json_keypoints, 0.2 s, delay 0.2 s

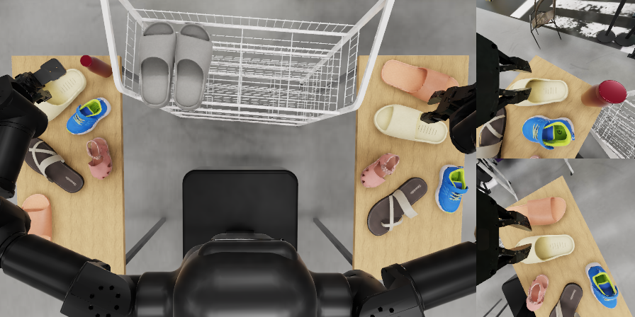R 398 -585 35, -1 2 -100, -90 43 2, 35. L 464 647 34, 22 29 -93, -79 -51 -34, 39. Camera 301 7 1109, -6 1 -100, 1 -100 -1
{"right": {"points": [398.9, -586.6, 154.7, 422.4, -596.6, 34.3, 372.7, -572.9, 35.2]}, "left": {"points": [438.2, 612.0, 146.1, 440.7, 631.4, 24.1, 487.6, 661.8, 44.4]}}

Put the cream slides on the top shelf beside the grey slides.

{"right": {"points": [393.6, -599.1, 148.0, 418.3, -609.7, 27.8, 367.0, -587.0, 28.3]}, "left": {"points": [438.2, 611.9, 146.1, 440.5, 631.1, 24.0, 487.9, 661.9, 44.5]}}
